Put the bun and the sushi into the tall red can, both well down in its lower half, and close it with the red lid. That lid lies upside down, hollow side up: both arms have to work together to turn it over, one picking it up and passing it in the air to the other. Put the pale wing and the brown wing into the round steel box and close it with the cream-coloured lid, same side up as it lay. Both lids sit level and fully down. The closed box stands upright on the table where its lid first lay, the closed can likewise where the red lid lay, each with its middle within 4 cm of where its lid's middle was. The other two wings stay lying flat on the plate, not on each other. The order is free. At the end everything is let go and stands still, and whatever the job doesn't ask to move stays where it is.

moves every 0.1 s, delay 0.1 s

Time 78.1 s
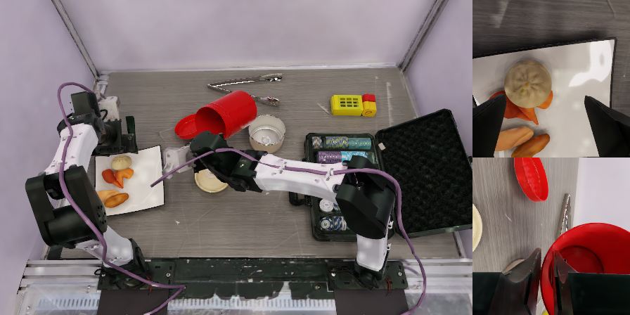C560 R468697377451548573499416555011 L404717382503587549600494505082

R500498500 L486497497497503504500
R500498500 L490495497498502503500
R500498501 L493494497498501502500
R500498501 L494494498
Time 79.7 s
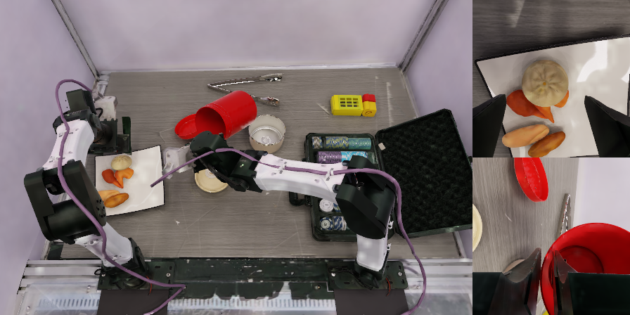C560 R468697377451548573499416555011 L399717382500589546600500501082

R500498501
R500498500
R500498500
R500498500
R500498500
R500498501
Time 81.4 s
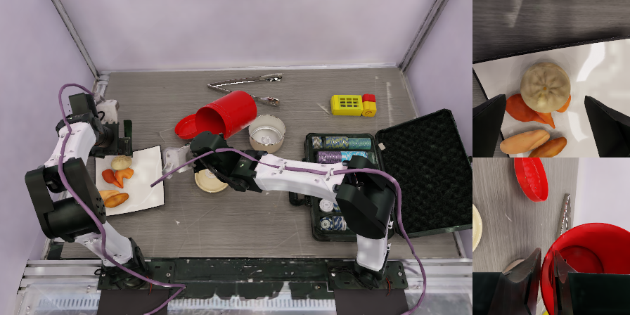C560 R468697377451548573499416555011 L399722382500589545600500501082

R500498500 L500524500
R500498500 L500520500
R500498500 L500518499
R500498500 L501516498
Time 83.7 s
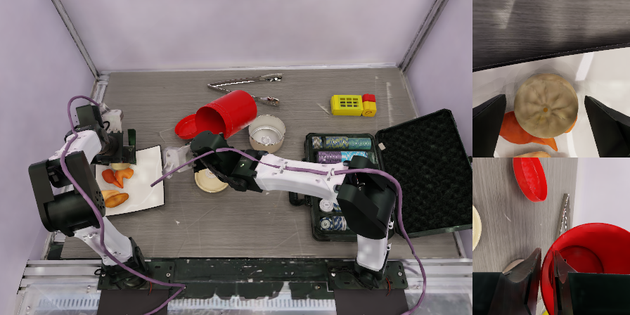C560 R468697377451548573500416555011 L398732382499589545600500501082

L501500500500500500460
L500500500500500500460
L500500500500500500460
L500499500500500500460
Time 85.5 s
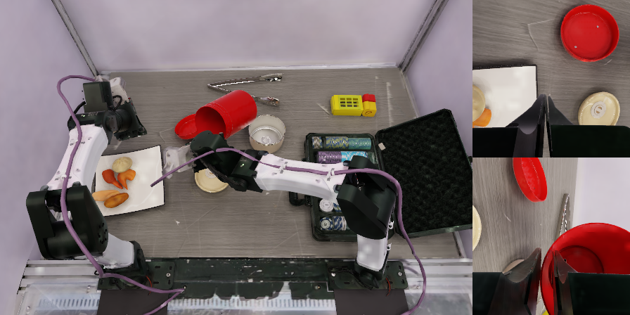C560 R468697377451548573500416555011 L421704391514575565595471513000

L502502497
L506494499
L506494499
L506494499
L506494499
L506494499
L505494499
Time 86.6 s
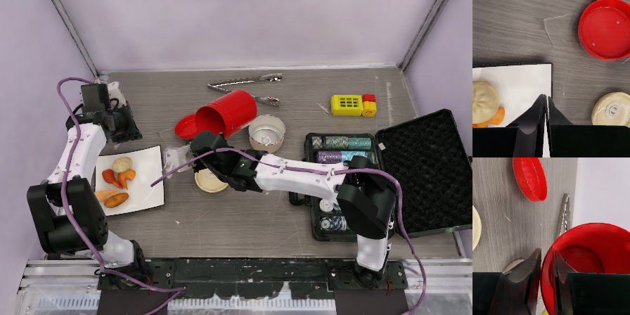C560 R468697377451548573500416555011 L418707390512577562595473515000

L501495500
L495499496499500502521
L490503493498501505521
L474513486493502511540
L459521479490504516540
L453527476487504518540
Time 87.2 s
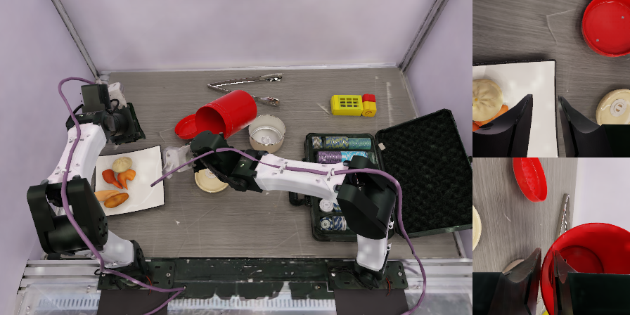C560 R468697377451548573500416555011 L417708388511579560597477512036

L450531474485504518537
L461529478486504515523
L470525481488505512513
L479518485491503508500
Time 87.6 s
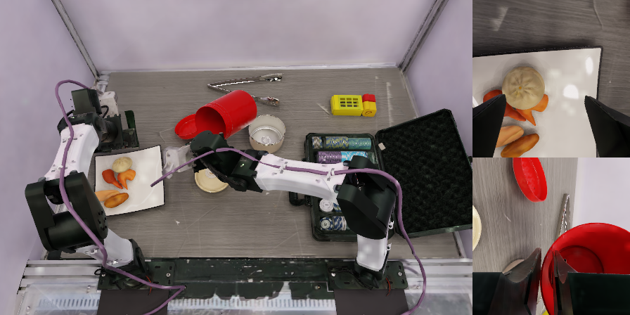C560 R468697377451548573500416555011 L406713384501585553599492511082

L484513489493502506500
L488511492494501503500
L491511493495500502500
L492509493496499501500
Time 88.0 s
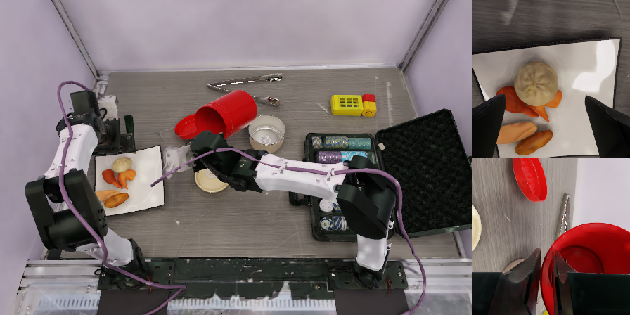C560 R468697377451548573500416555011 L402715381498587549600498507083

L492507494496499501500
L493507494496498501500
L493507495497498501500
L493507495497498501500
L493507495497498501500
L493507495497498501500
L493507495497498501500
L493507495497498501500
L493507495497498501500
L494506496497499500500
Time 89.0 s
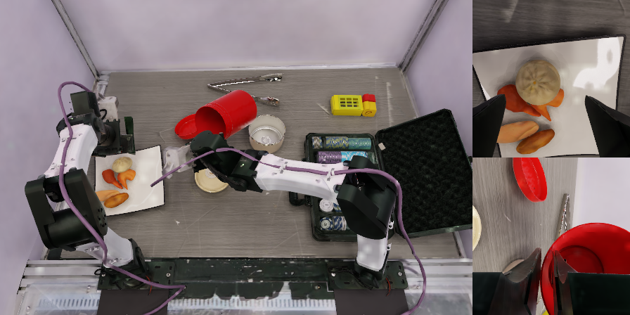C560 R468697377451548573500416555011 L402716381498588548600499507083

L496505497
L498503498
hold
hold
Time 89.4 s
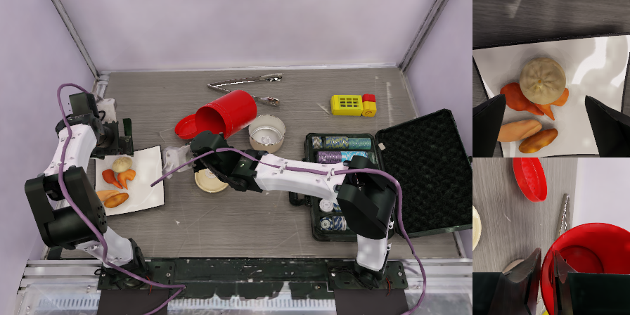C560 R468697377451548573500416555011 L400717380497589546600500508083

hold
L500504500
L499509500
L499518500
L498526501
L498528503
L497525506502500501500
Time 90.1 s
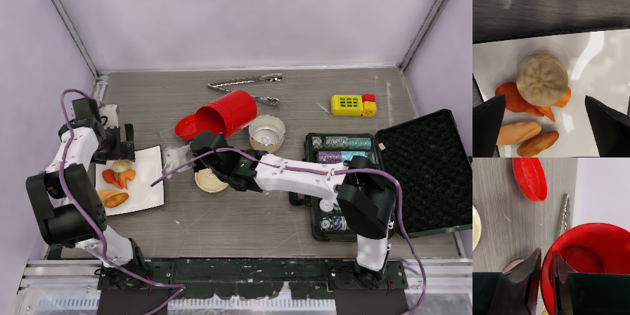C560 R468697377451548573500416555011 L400724377497590543600499508083

L496518509504500501500
L496513511505500502500
L496510510505500502500
L497508509504500501500
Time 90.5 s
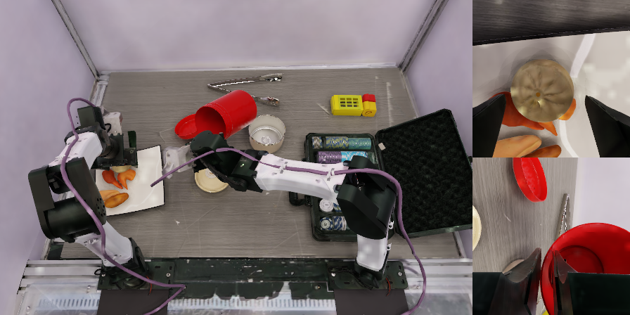C560 R468697377451548573500416555011 L400731377497591542600499508083

L497505508503500501500
L498504507
L498503505
L498502505
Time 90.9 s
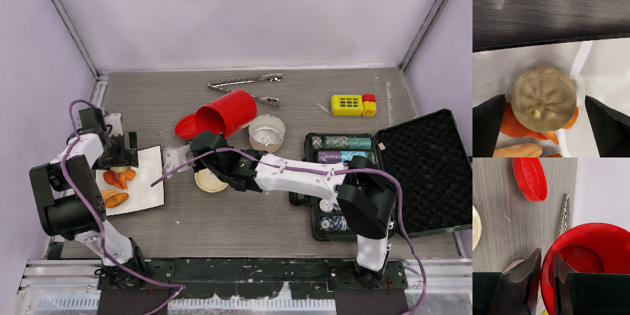C560 R468697377451548573500416555011 L400732378497590543600499508083

L498501504
L498500504
L499500504
L499500504
L499500504
L499500504
L499500504
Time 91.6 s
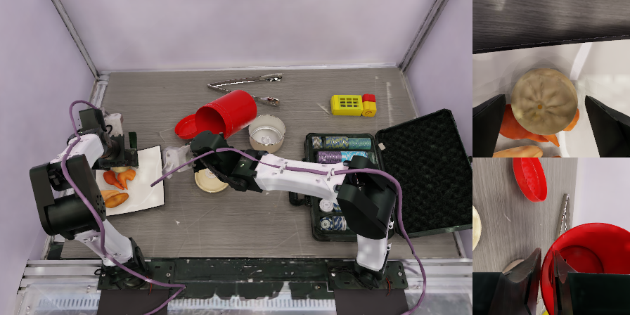C560 R468697377451548573500416555011 L400733378497590543600500508083

L499500503
hold
hold
hold
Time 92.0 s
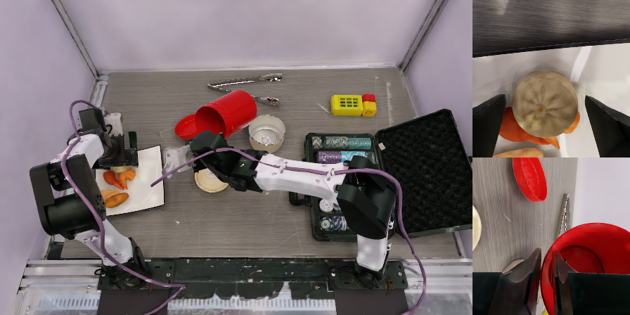C560 R468697377451548573500416555011 L399733379497589545600500508083

hold
L500500500500500500493
L500501499500500500493
L500501499500500500460
L500501498500500500460
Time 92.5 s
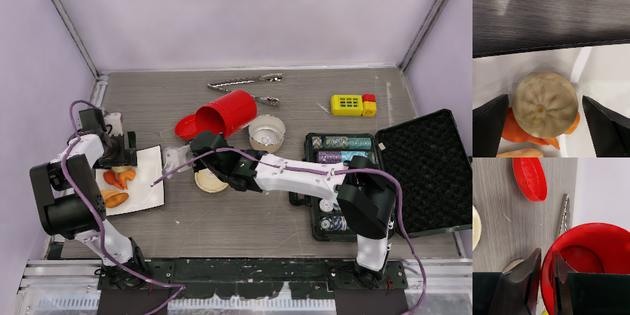C560 R468697377451548573500416555011 L399733379497589545600500508073

L500500499500500500460
L500500499500500500460
L500500499500500500460
L500500499500500500460
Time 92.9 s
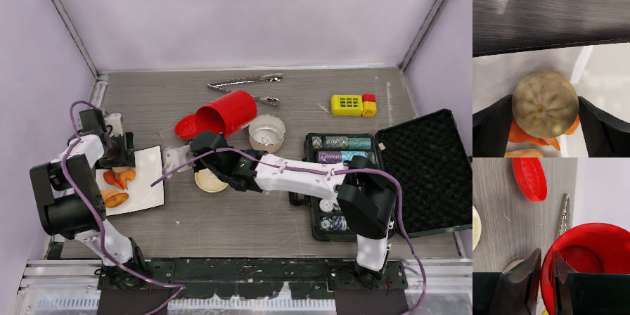C560 R468697377451548573500416555011 L399733379497589545600500508064

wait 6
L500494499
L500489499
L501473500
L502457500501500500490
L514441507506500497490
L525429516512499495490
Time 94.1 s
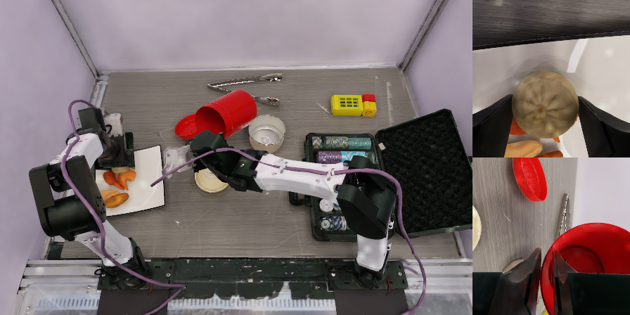C560 R468697377451548573500416555011 L400730378497590543600499508064

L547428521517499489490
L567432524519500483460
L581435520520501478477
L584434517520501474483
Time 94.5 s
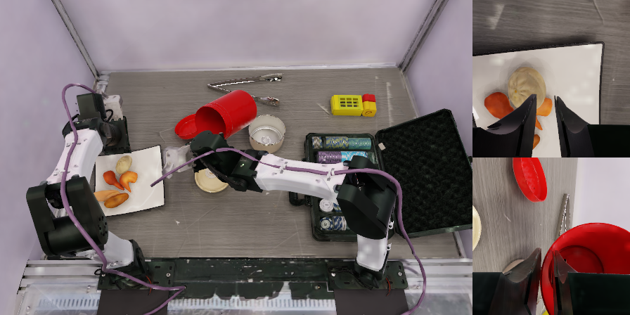C560 R468697377451548573500416555011 L410713383502583555599493507009

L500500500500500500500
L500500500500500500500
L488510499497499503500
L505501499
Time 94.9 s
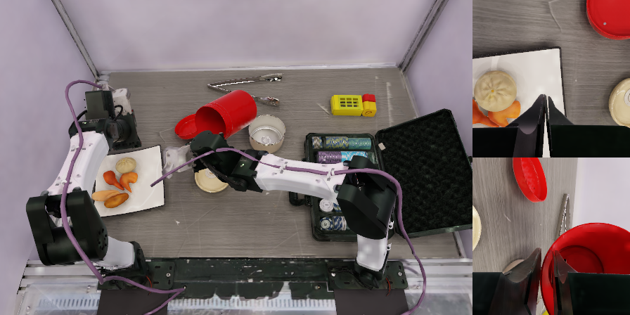C560 R468697377451548573500416555011 L419708384509579560599485506000

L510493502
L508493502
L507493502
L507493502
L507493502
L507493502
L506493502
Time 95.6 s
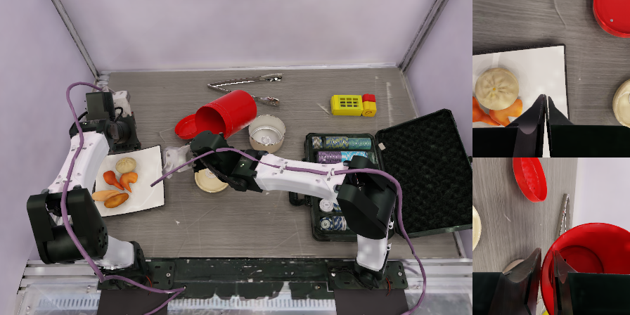C560 R468697377451548573500416555011 L418710383508581559599485507000

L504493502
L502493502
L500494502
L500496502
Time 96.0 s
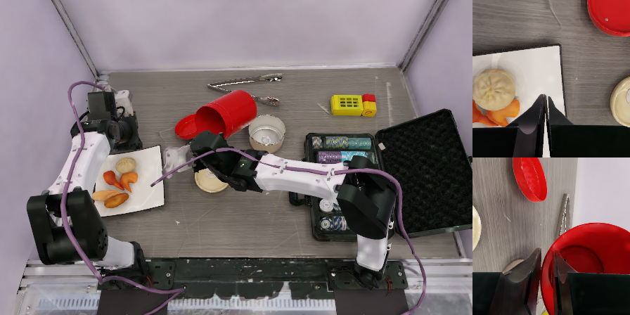C560 R468697377451548573500416555011 L419709383509580559599485505000

L500496502
L495499501499499501519
L490502500498499502519
L478510496494498505540
L466517493491497508540
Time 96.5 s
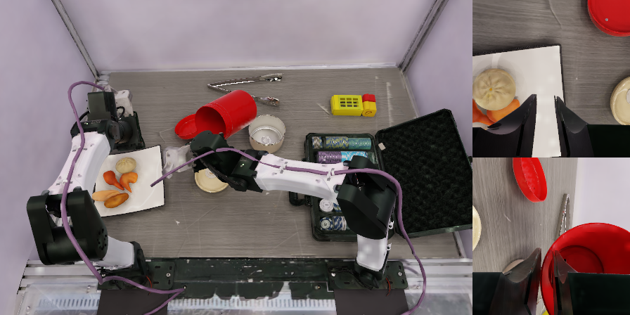C560 R468697377451548573500416555011 L419710383508580559599486505021

L459522492488497510540
L457524491487497510536
L465518493489498509523
L472511496492499507513
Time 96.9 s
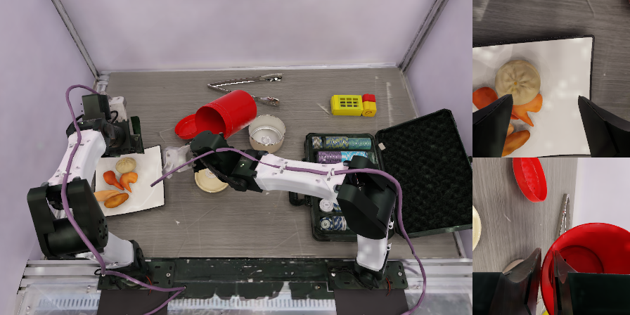C560 R468697377451548573500416555011 L411715380502585552599492509068

L480504499495500505500
L484501501497500504500
L488501501497500503500
L490500502498499502500
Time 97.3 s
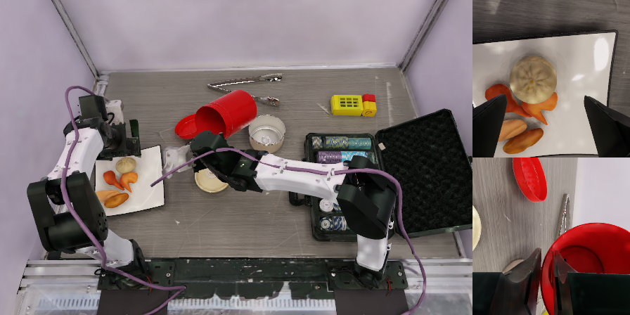C560 R468697377451548573500416555011 L406718379498588547600498509081

L491500502
L492500502
L492500502
L492500502
L492500502
L492500502
L493500502
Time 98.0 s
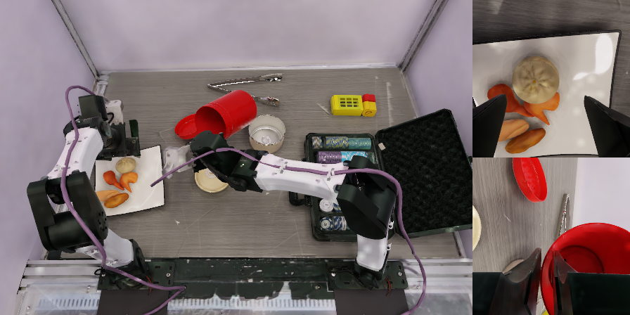C560 R468697377451548573500416555011 L405718379497588547600499509081

L495499501
hold
hold
hold
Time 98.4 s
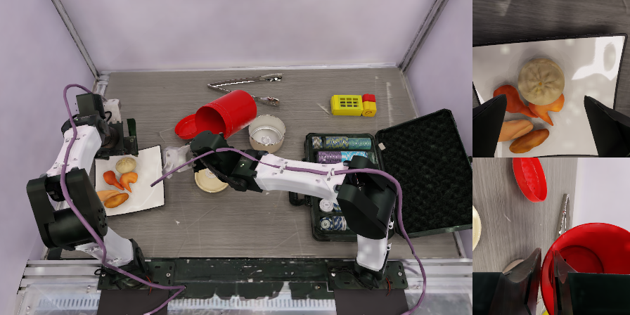C560 R468697377451548573500416555011 L404718380496589546600499510081

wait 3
L500504500
L499508500
L499517500
L498526500
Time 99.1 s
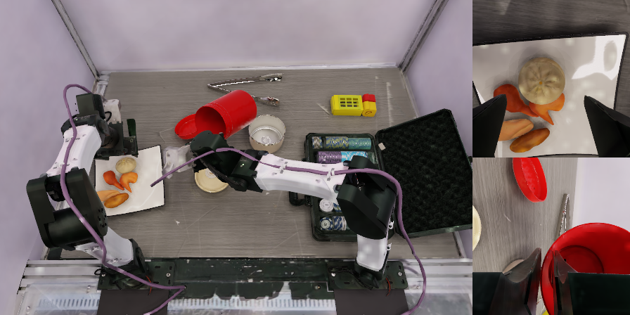C560 R468697377451548573500416555011 L403718380496589546600499510081

L498532498500499500500
L499534497
L499529499
L499523501
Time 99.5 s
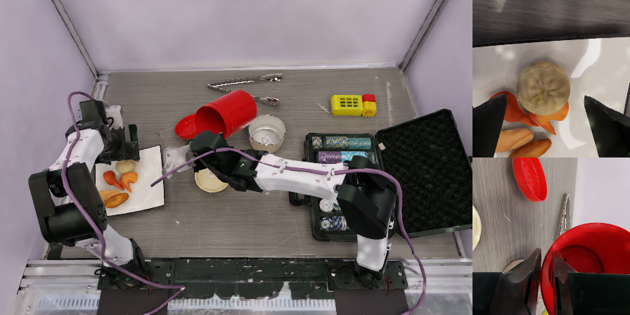C560 R468697377451548573500416555011 L403725379496589544599499510081

L499519500
L499517499
L500515498
L500514497
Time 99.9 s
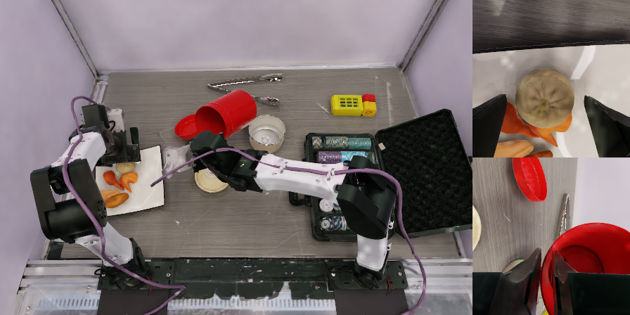C560 R468697377451548573500416555011 L402729380495589546599500511081

L501512497
L501511496
L502510495
L502510495
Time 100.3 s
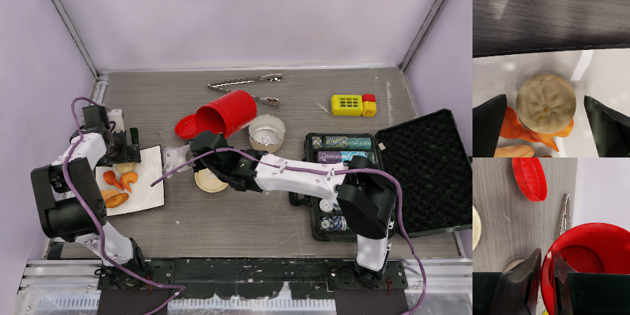C560 R468697377451548573500416555011 L402730381495588546599500511081

L502510494
L502510494
L502510494
L502510494
L502510494
L502508494
